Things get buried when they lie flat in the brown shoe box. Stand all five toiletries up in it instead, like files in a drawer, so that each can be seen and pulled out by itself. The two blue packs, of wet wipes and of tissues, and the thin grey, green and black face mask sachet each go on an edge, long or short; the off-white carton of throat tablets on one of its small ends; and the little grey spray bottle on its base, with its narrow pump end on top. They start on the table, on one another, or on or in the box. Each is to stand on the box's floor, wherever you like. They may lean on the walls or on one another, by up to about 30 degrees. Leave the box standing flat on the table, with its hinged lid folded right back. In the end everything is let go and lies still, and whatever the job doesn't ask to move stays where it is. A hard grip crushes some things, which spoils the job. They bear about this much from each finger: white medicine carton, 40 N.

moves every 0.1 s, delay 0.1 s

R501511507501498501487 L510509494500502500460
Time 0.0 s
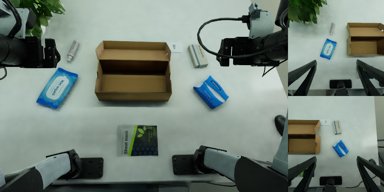C568 R571602321500589546600499501098 L435602317502588547600497502098

R502522513503496503487 L520519487499505501460
R503530519504494504493 L528525481499507501460
R502517516506494503500 L519512486502504501481
R501511520511493504500 L517510489503503501490
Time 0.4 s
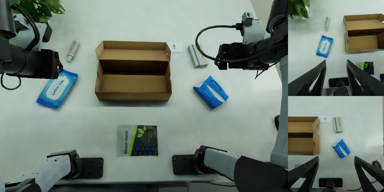C568 R573612324496590543600503502086 L443611311506590542600497492041

R501513523512491505500 L519514490502503501500
R501522524512490506500 L525522485500505502500
R499513521511491504500 L518515489501503501500
R499512524512491504500 L517513490502502501500
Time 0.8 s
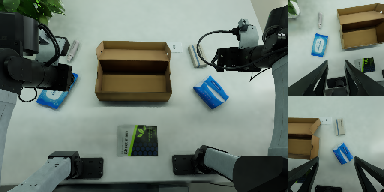C568 R574621328489587548599508508086 L451617307508591540599499483041

R500514527513492504500 L518515489502502501500
R502523528513492505500 L525522485500505502500
R501518523510493504500 L518515488
R502516525512494502500 L517514490500501501500
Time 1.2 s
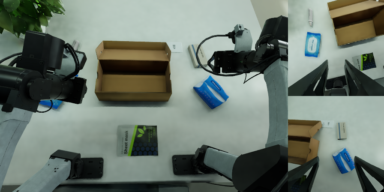C568 R574628333483583553598512514086 L459624302510592538597500475041

R503516528514495501500 L518516489500501502500
R504523529514495501500 L524522484499503502500
R504516524511496501500 L517516488
R505515526512497499500 L516515490499499502500
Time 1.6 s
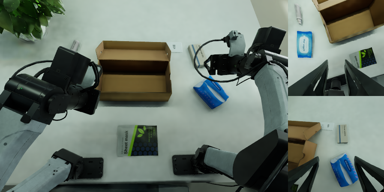C568 R575637339480578559598512517086 L467631296511593534594501467041

R505515528514498498500 L518516490499499502500
R505522529514499497500 L525522485497501503500
R503517524511499498500 L517518489497499502500
R504515525512500498500 L517518490497498502500
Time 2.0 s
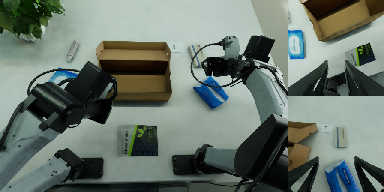C568 R576646344481574565598509518086 L475637291510595530592503461041

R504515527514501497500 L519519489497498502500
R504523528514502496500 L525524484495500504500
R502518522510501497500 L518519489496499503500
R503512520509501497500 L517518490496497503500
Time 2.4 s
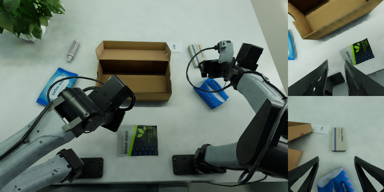C568 R576655349483569570598506518086 L483644287508597524590503456041

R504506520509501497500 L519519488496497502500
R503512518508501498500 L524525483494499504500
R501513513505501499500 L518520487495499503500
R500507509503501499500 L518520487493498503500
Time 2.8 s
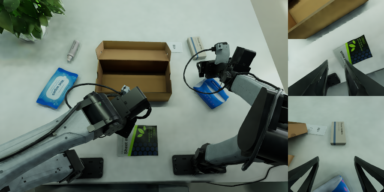C568 R577660352485566574598503517086 L490651282505598518589504454041

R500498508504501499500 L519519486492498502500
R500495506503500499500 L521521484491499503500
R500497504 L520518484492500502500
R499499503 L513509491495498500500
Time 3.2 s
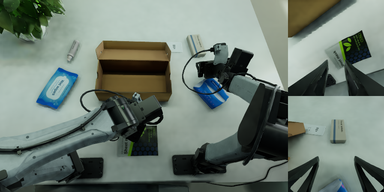C568 R577659354486564575599502517086 L496658278501599510588504453041

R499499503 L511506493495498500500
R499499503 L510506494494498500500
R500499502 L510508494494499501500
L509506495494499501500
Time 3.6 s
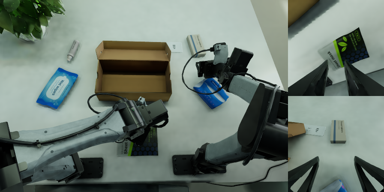C568 R577659354486564576598501517086 L499662276501600505588502453041

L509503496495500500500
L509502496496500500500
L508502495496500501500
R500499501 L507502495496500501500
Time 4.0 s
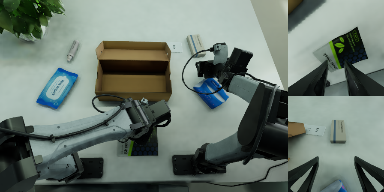C568 R577659354486564575598501517086 L501664275501600502588500452041

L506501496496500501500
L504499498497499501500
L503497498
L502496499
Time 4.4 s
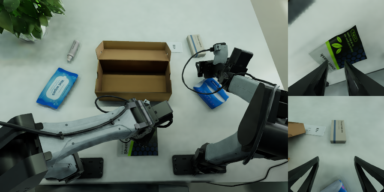C568 R577659354486564576598501517086 L502665275501600499587499452041

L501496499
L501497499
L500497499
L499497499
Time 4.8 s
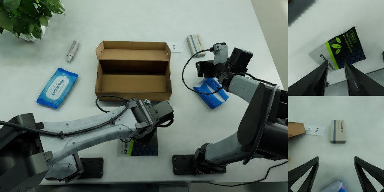C568 R577659354486564576598501517086 L503665275502600499588498452041

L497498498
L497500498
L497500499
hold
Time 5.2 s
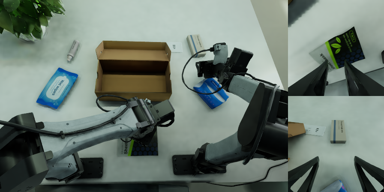C568 R577659354486564576598501517086 L503664275500600499588499452041

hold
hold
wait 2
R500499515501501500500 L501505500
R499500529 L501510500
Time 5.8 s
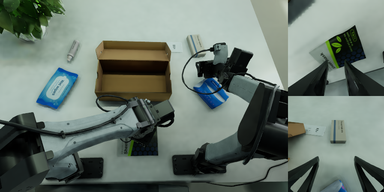C568 R577659355486564576598502517086 L502664275500600498588500452041

R500500540 L501515501
R501500541501502500500 L500519501
R502500526 L498516499
R502506520500503500500 L498516499
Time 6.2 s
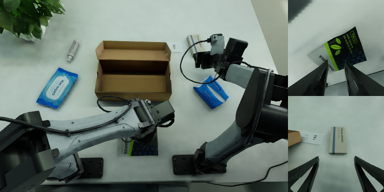C568 R576659368485562577598502518086 L503667275500600498588500452041

R501512517 L499516500500501499500
R502511515 L498515500
R501513512 L498516499
R502511508 L499515499
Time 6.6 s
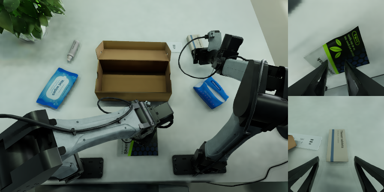C568 R575663373486563576599502517086 L503670275500600499588499452041

R502512508 L499515499
R502509506 L498512499
R501507505 L498509499
R501505506 L497507499
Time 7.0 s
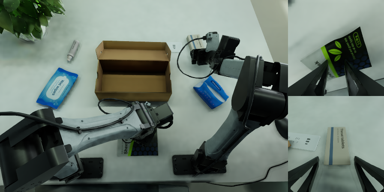C568 R575667374486564576599503516086 L504672275501600499588499452041

R501506506 L496507498
R501508506 L495507498
R501509505 L495507498
R502507505 L496505498
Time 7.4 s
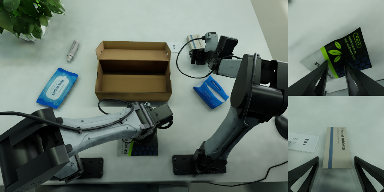C568 R575669376486563576599502516086 L503673275501600499588499452041

R502504503 L499502499
R502501502
hold
L499502500
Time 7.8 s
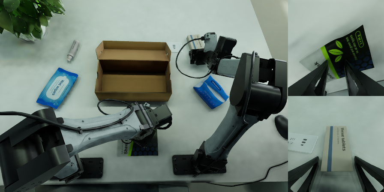C568 R575670377486563576599502516086 L503674275500600498588499452041

L499502499
L498501499
L498501499
L498501500
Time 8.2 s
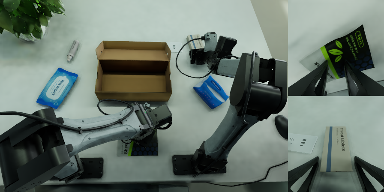C568 R576670377487563577599502516086 L503674275500600498588499452041

L498501499
L498501499
L499502499
L497503489500498500500
L496503478500497500500
L494503470500495500500
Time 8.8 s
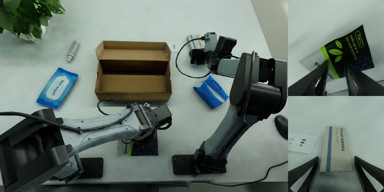C568 R576670377487563576599501515086 L503674274502600501587499451041

L494504463498493501500
L492506463497490502500
L491507462496488502500
L489508461495488502500
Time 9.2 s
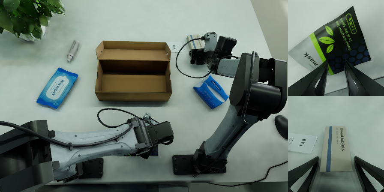C568 R576670377487563577599501515086 L504674265504600504588499452041

L488507459494487503500
L487509460493488504500
L486508463493488504500
L486507467493489504500
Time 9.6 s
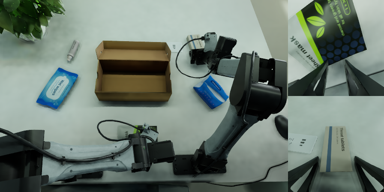C568 R576670377487563577599501515086 L504674256505600506590498457041

L486506475492490505500
L487504479493491505500
L489504483495492504500
L490500483496491504500
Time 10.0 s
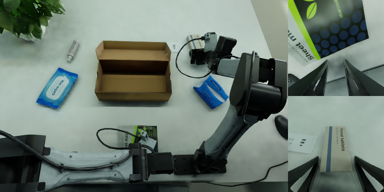C568 R576670377487563577599501515086 L503675251504600503591497459041

L490500482496491504500
L490498483496492504500
L490499486497493503500
L491500488497494503500
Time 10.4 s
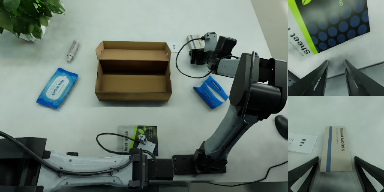C568 R576670377487563576599501515086 L502675246503600501593497463041

L492501493498495503500
L493502495498495503500
L493502496498496503500
L493503496498496503500
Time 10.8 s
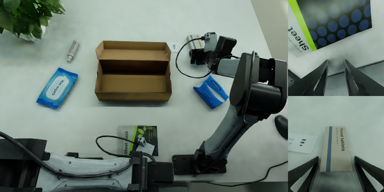C568 R576670377487563577599501515086 L502675245503600501594497465041

L493503496498497503500
L493504496498497503500
L500500500500500500500
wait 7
L500488502501498500524
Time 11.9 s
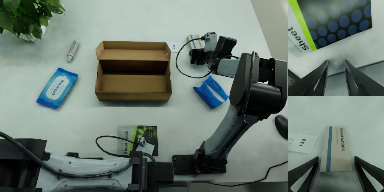C568 R576670377487563577599501515086 L502675245503600501594497465041

L500475505502496500524
L500473520504493500514
L502473534506490499500
L502478539507489498500
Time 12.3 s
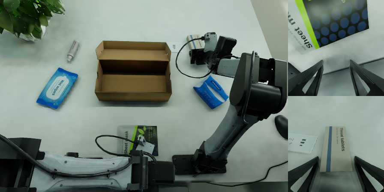C568 R576670377487563577599501515086 L502671248503600502595497469064

L501484544508490499500
L502487545509492499500
L505487547509492498500
L506488548510492498500
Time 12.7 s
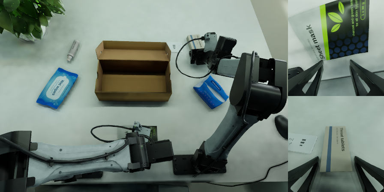C568 R576670377487563577599501515086 L501669261502600508598500481064

L507489550510492498500
L508490549510493498500
L509491550510493497500
L510491547510493497500
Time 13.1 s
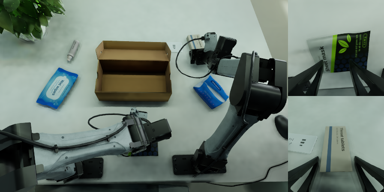C568 R576670377487563577599501515086 L500669274501599514600501490064

L510491544510494497500
L510490537509495497500
L509495528508496497500
L508500522507497498500
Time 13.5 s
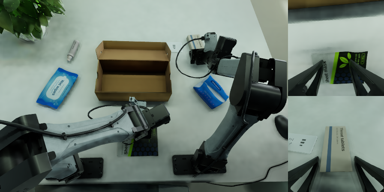C568 R576670377487563577599501515086 L501670283501598519600500496064

L507504517506497498500
L505505515505497499500
L503504514505497499500
L501502512504497499500
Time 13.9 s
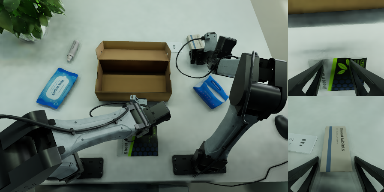C568 R576670377487563577599501515086 L502672286501598520600500497064

L500502510504498500500
L500503509504498500500
L500505508504498500500
L499505507503498500500
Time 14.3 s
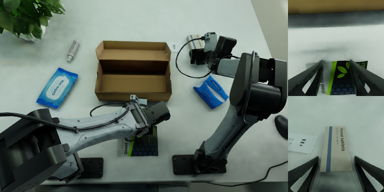C568 R576670377487563577599501515086 L502673287502598522600499498064

L499505507503498500500
L499504506502498501500
L499504506
L499504506
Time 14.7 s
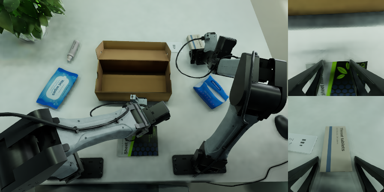C568 R576670377487563577599501515086 L502673287502597522600499498064

L499504505
L499504506
L499504506
L499504505
L499499506504498501500
L499493506505498501500
L499493510507498500500
L499494513508498500500
L499494515509498500500
L498496513508498500500
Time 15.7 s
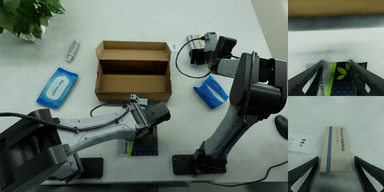C568 R576670377487563577599501515086 L502673288501597525600499498064

L498499511506498500500
L498501509505498500500
L498504507503498500500
L499502507503498500500
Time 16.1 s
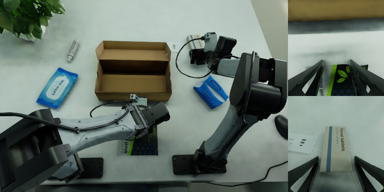C568 R576670377487563577599501515086 L502674289502596528600499498064

L499500507503498501500
L499500506503498501500
L499500506
L499500506
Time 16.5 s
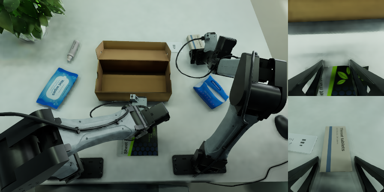C568 R576670377487563577599501515086 L502674290502596529600499498064

L499500505
L499500504
L499500503
L499500502
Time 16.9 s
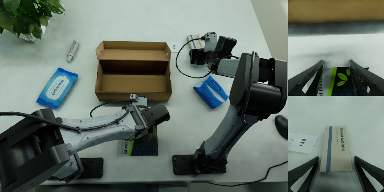C568 R576670377487563577599501515086 L502674291501595531600499498064

L498500502
L498500501
L498500501
L498501491498499500500
L498501481497498500500
L498501471496497500500
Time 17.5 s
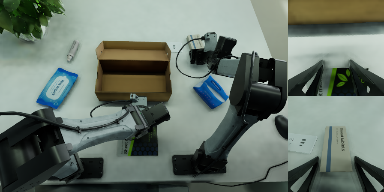C568 R576670377487563577599501515086 L502674291501595532600499500064

L497501463494497500500
L495501458492495500500
L492501456491494500500
L492501455490494500500
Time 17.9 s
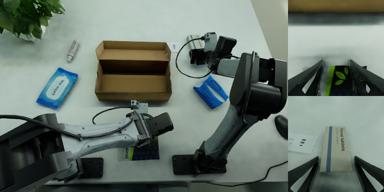C568 R576670377487563577599501515086 L504674283500595532600499503065

L491501455489493500500
L491501455489493500500
L491501454488493500500
L491501464490494500500
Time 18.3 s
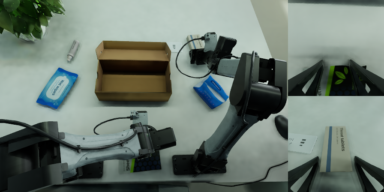C568 R576670377487563577599501515086 L504674273499596529600499507065

L491501466490494500500
L492501468490494500500
L492501466490495500500
L493501471490496500500
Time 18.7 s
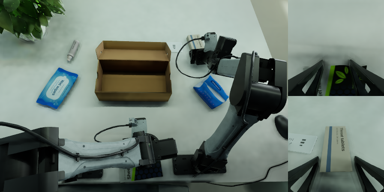C568 R576670377487563577599501515086 L503674267498596527599499511065

L493501474490496499500
L493501476491496500500
L494501474491497500500
L494501474491498500500
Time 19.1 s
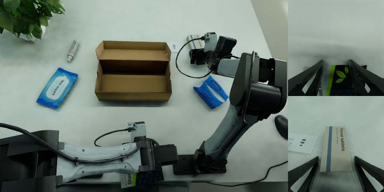C568 R576670377487563577599501515086 L503674263498597525599498514065

L494501475491497500500
L494501475491497500500
L495501477491498500500
L495501480491498500500
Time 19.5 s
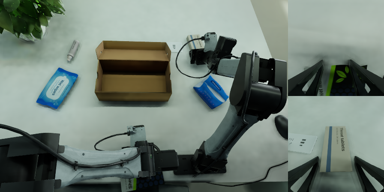C568 R576670377487563577599501515086 L503674260498597524599498515065

L495501483492499500500
L495501484492499500500
L495501484492499500500
L495501484492500500500
